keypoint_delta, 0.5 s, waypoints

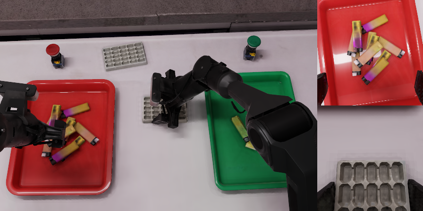R -11 858 404, -59 81 -1, -2 0 100, 78. L -258 689 275, 5 92 40, 99 0 -12, 100. Camera 871, 0 90 43, 100 0 0

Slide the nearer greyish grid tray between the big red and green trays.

R490503459489501527515502514 L500500500501501500501501500
